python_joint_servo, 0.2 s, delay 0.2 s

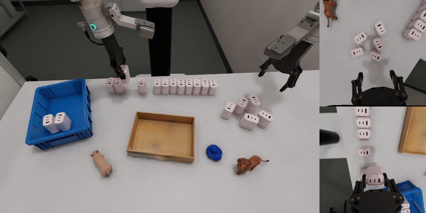R joints 90 41 -111 -96 35 45 47, 403 -123 133, 1 17 -99, 100 1 1, 43. L joints -55 59 61 -79 -3 46 -74, 461 360 133, 9 -15 -99, -86 -51 0, 72. Camera 848 7 510, -61 -1 -79, 0 100 -2
right.servo_j([1.565, 0.708, -1.937, -1.672, 0.614, 0.778, 0.828])
right.gripper.move(0.043)
left.servo_j([-0.964, 1.029, 1.061, -1.384, -0.047, 0.794, -1.285])
left.gripper.move(0.072)

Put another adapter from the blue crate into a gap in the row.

right.servo_j([1.372, 0.595, -1.783, -1.815, 0.766, 1.064, 0.537])
right.gripper.move(0.032)
